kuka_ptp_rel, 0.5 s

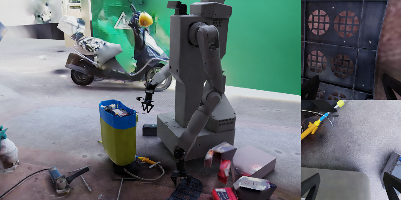R joints 25 -40 24 113 -72 -42 -38, 290 -202 321, 26 18 -95, 2 -98 -19, 89. L joints -7 12 -2 -44 49 16 -32, 254 450 25, 5 38 -92, 71 -67 -23, 88. Camera 942 1776 1176, -31 -89 -34, -94 33 0

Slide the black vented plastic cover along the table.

L: PTP_REL {A1 -3.73, A2 0.03, A3 0.42, A4 -3.84, A5 0.29, A6 -0.07, A7 -0.34}
L: GRIP(89.2)
